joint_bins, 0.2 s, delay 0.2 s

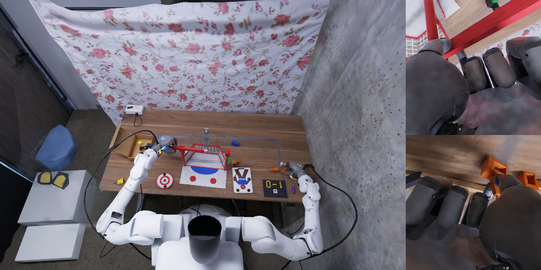R joints -77 -54 17 -81 -25 12 20, 483 -543 38, 15 22 -96, -87 49 -2, 5, tips -33 -154 230, -35 -168 231, -13 -139 139, 5 -144 129, 24 -149 124. L joints 60 51 1 -130 34 11 -38, 527 187 236, 15 -26 -95, 99 8 13, 9, tips -50 158 220, -51 176 222, -25 148 130, -6 152 122, 13 163 111. Camera -184 -19 1426, 56 3 -82, 3 -100 -1

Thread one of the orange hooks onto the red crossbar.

119 125 141 113 133 124 138 0 128 128 128 128 128 128 128 128 128 128 128 128 128 128 128 128 128 128 128 128 128 128 0 128 128 128 128 128 128 128 128 128 128 128 128 128 128 128
